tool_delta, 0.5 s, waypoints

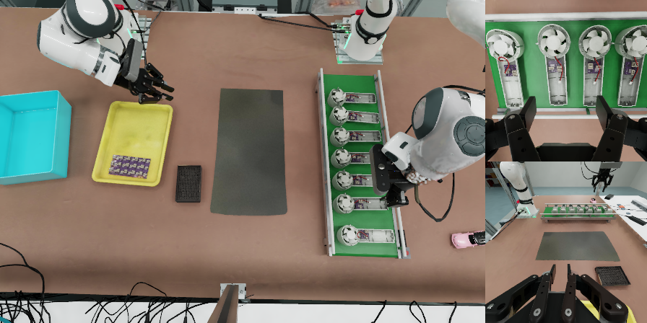R -228 802 502, 75 66 -3, -3 0 -100, 29. L 409 808 199, 0 100 -2, 5 2 100, 72. Camera 1039, 1 95 32, 100 -1 0

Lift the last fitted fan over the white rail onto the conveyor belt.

R500500500500500500501 L480572435498500500501
